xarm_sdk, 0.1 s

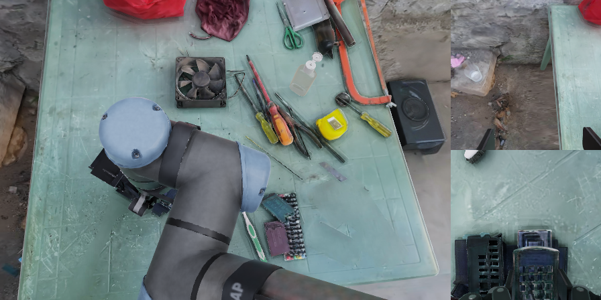R 367 67 65, 2 4 -100, -82 57 0, 46. L 371 476 421, 48 -2 -88, -1 -100 2, 87. Camera 218 -12 692, 33 -9 -94, -11 -99 5
right.set_servo_cartesian([366.8, 66.6, 64.6, 179.7, 2.6, -124.8])
right.set_gripper_position(442)
left.set_servo_cartesian([371.5, 476.5, 420.9, 179.0, -28.5, -0.3])
left.set_gripper_position(844)

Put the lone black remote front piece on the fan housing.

right.set_servo_cartesian([367.3, 69.4, 63.3, 179.7, 2.6, -125.3])
right.set_gripper_position(57)
